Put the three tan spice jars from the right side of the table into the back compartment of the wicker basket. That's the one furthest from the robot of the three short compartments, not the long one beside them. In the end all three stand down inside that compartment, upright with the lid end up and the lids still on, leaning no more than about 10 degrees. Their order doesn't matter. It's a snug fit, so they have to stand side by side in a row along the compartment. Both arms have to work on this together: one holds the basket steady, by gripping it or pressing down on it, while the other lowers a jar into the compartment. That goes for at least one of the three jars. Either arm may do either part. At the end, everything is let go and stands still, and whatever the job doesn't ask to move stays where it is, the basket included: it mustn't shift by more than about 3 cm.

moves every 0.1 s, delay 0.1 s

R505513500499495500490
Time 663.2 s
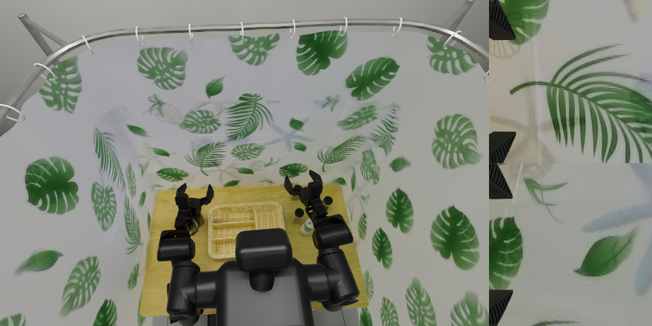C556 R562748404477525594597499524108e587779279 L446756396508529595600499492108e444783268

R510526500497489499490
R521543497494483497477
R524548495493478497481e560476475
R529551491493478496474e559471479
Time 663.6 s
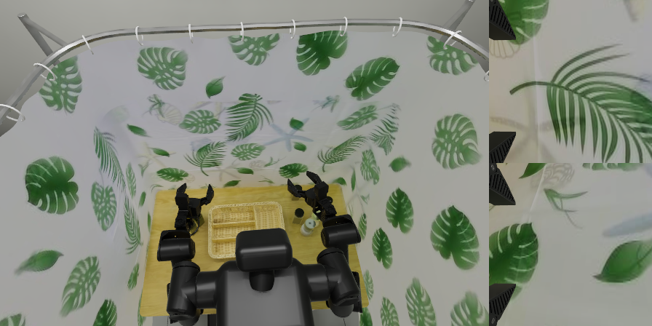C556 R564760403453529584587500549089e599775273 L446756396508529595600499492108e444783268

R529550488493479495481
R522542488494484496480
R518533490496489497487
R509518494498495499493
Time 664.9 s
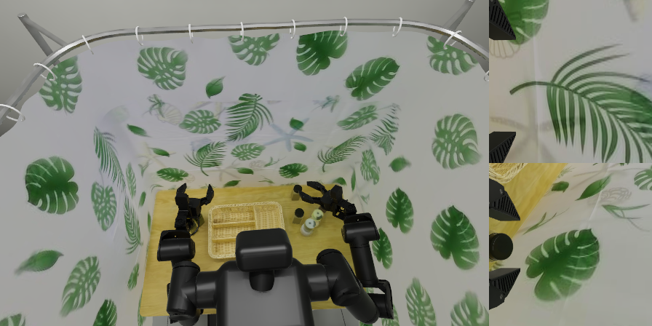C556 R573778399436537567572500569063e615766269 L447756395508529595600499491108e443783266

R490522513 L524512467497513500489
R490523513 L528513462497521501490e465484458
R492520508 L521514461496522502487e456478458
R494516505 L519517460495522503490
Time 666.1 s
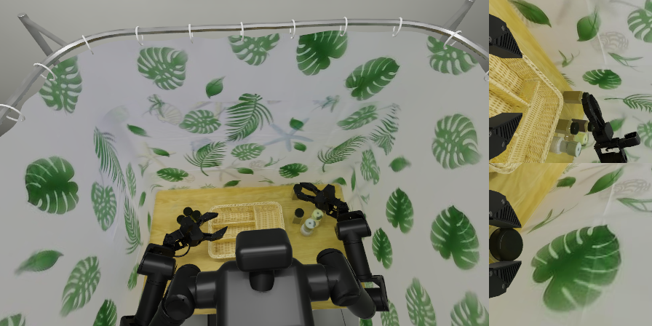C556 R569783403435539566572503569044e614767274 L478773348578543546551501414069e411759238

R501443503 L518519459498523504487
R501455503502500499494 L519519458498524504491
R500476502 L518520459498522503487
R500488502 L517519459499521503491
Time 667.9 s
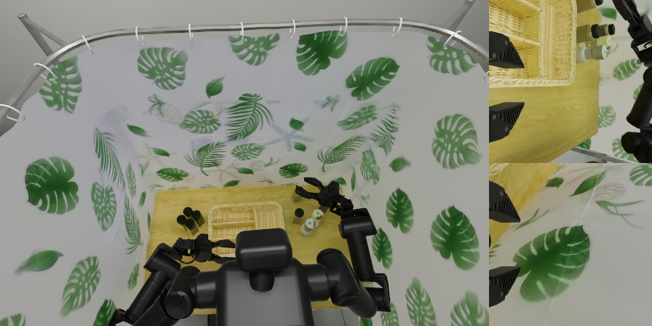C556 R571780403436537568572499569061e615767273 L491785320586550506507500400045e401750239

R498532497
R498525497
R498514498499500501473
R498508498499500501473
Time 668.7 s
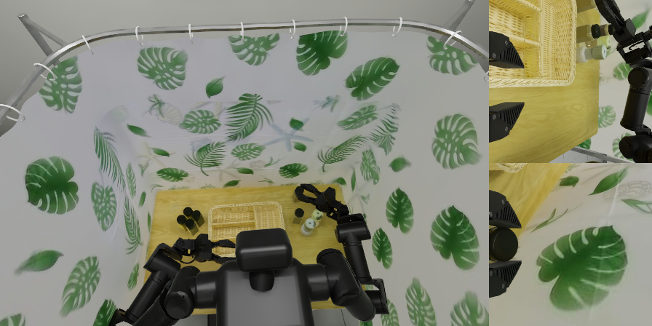C556 R570789402436537567572500569044e613768271 L491785320586550506507500400045e401750239

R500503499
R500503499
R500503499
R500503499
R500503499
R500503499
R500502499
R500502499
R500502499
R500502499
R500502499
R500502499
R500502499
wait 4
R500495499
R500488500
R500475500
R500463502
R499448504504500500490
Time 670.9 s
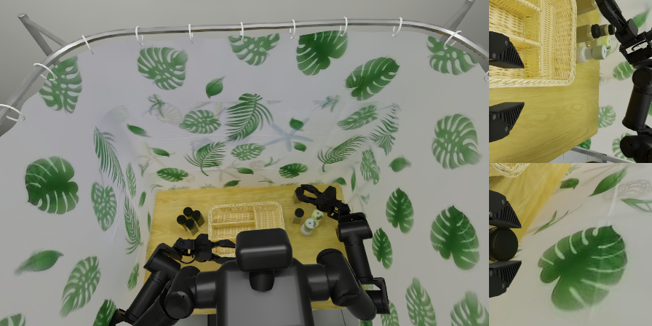C556 R570786401436540565572503569044e614767271 L491785320586550506507500400045e401750239

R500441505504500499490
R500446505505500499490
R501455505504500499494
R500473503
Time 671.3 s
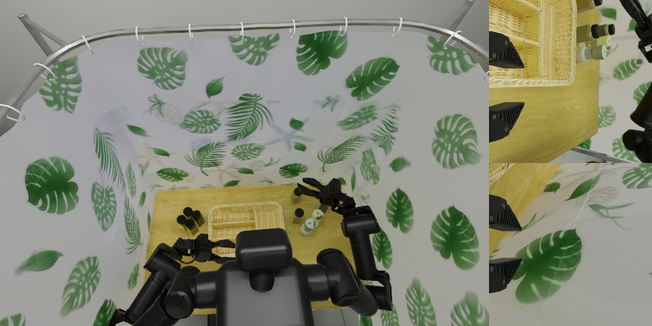C556 R570769401435540565572503570035e617765276 L491785320586550506507500400045e401750239

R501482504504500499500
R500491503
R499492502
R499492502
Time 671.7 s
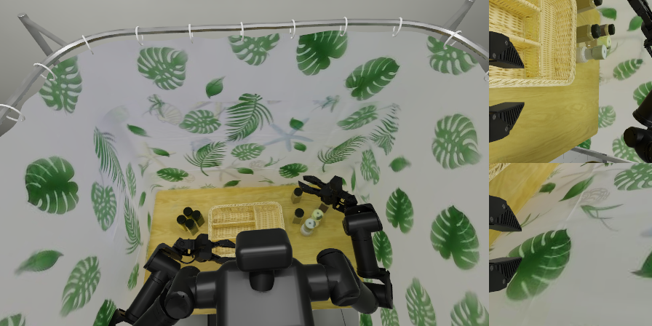C556 R570766401436539566572501570035e617765277 L491785320586550506507500400045e401750239

R499493502
R499493502
R499492502
R499493502
R499493502
R499493502
R499493502
R499493502
R499502501501510499509
R499511500499519498509
R494517491497523499516
R495515488498525499512
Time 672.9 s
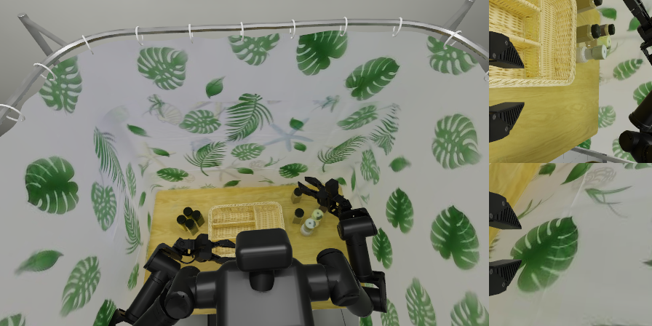C556 R573772402455543579587500550045e608770272 L491785320586550506507500400045e401750239

R493512484498523500517
R493511482497521500512
R493503489499511500508
R493497497e497500497
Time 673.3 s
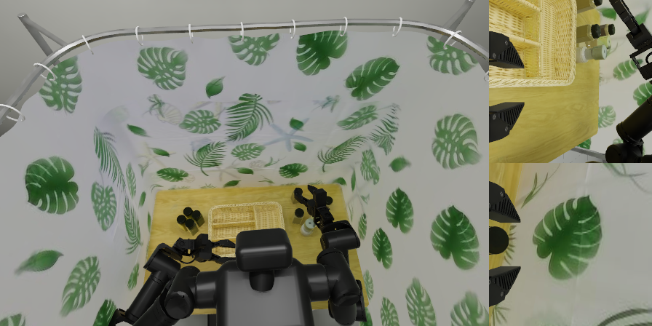C556 R571778396478547586597501524060e594776266 L491785320586550506507500400045e401750239

R500495501e505498500
R501496501
R502496501
R502496501
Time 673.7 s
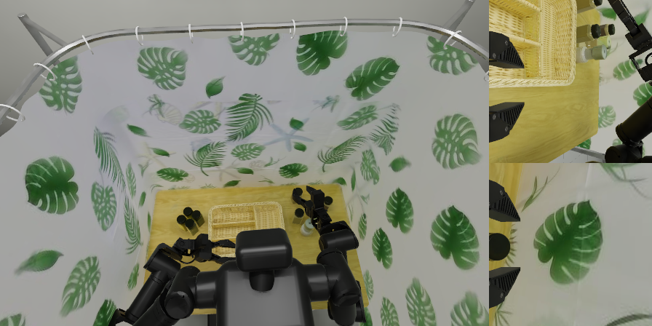C556 R571777396478546586597500524061e594776265 L491785320586550506507500400045e401750239

R502496501
R502496501
R501496501
R501496501
R501497501
R501497501
R501497501
R500508507
R499519512
R497532512498500500500
R497535511e512496500
R497527509e514495500
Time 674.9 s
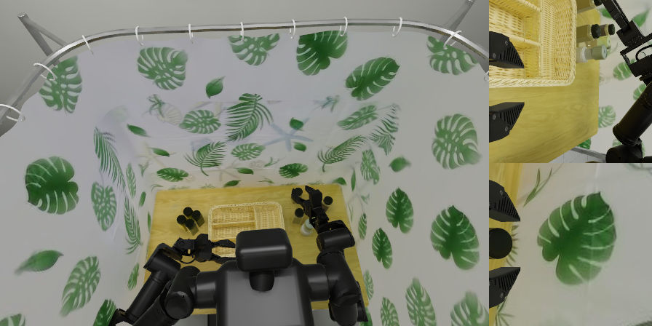C556 R571785400479546586597500523061e595775265 L491785320586550506507500400045e401750239

R498522504
R498510502500499500469
R499504500500499500469
R499499500500500500475
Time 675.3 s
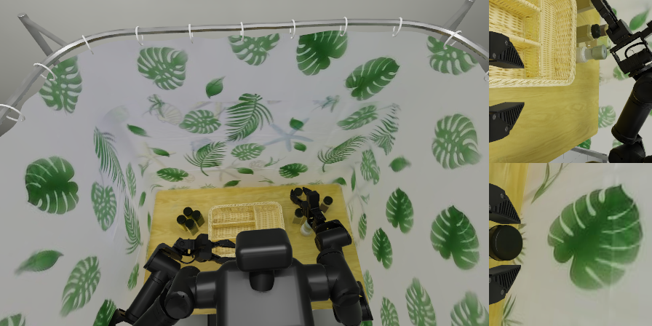C556 R570792402479546586597500524050e599774264 L491785320586550506507500400045e401750239

R500499500500500500486
R500499500500500500486e510497502
R499498500500500500486e511496502
R500496500
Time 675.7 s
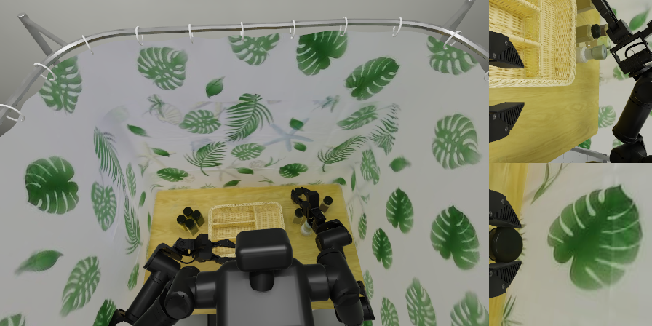C556 R570792402479547586597501524044e600773265 L491785320586550506507500400045e401750239

R499494500
R499491501
R500489502
R500489503
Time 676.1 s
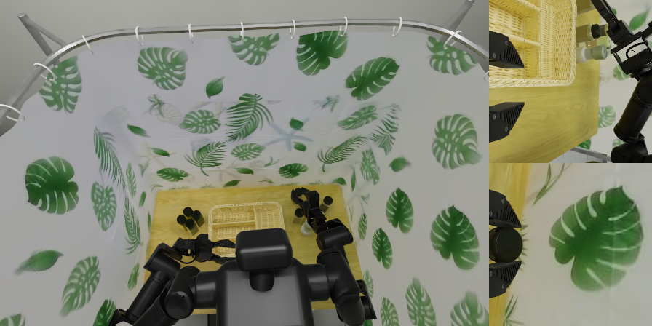C556 R570792401479548585597501524045e601773265 L491785320586550506507500400045e401750239

R500491503
R500494502
R500494502
R500494502
R500494502
R500494502
R500494502
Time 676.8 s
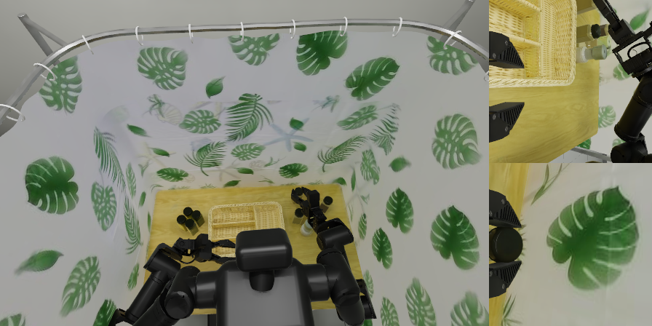C556 R570790401479548585597500524045e601773266 L491785320586550506507500400045e401750239

R500496502
R500497501
R500498501
hold
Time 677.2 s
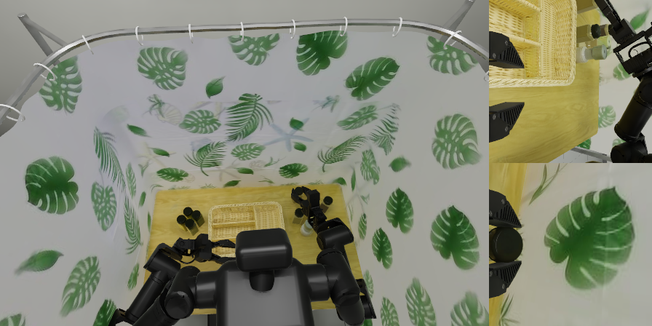C556 R570789402479547586597500524045e601773267 L491785320586550506507500400045e401750239

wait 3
R500490500
R500481500
R500464501
R501453501
R501450503
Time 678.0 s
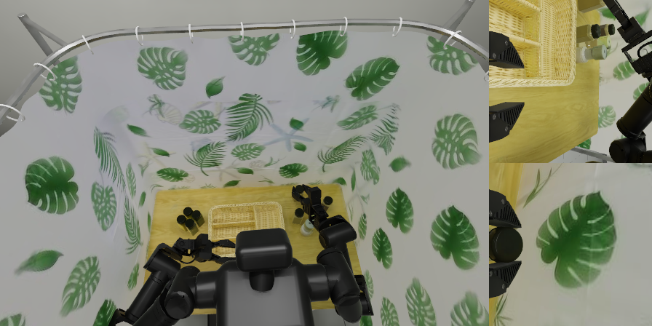C556 R570781401478548585597501524045e600774271 L491785320586550506507500400045e401750239

R502454504
R501474503e502500523
R501487503e507497507
R503501500
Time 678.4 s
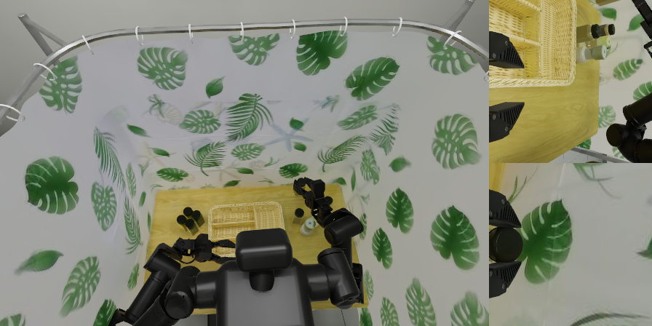C556 R570766402479546586597500524045e598776282 L491785320586550506507500400045e401750239

R501503500
R501503500
R500502500
R500502499
R500502499
R500502499
R500502500
R500503499
R500502499
R500502500
R484502500499499500490 L499510500
R468502499499497500490 L498519501
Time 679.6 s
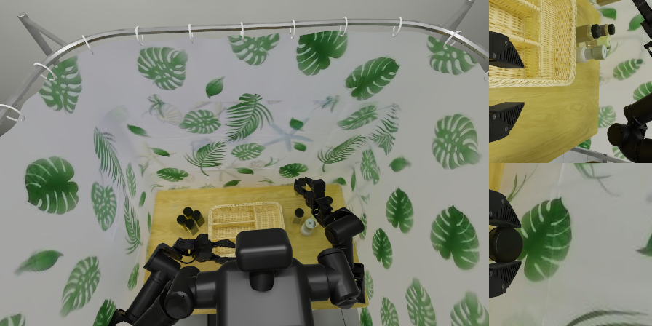C556 R570767402479547586597500524045e599776283 L491785320586550506507501400045e401750240

R445500497500487501490e509496510 L497527501
R434500494500479500490e525489512 L497529501
R433504488500475499490 L498524501
R431502483500474500490 L499518501
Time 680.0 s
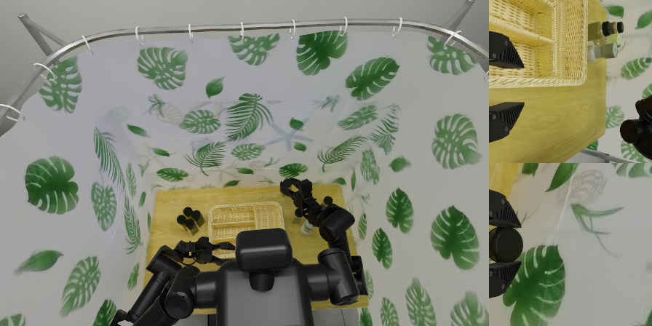C556 R548767400462546580590501543045e602774288 L490795320586550506507500400045e402751240

R435504474499474499490 L499509501500500500463
R438503468500473499490 L499503501499500500463
R442503461500473499490e524482514 L499500502500500500472
R446504457499474499490 L500500501500500500490
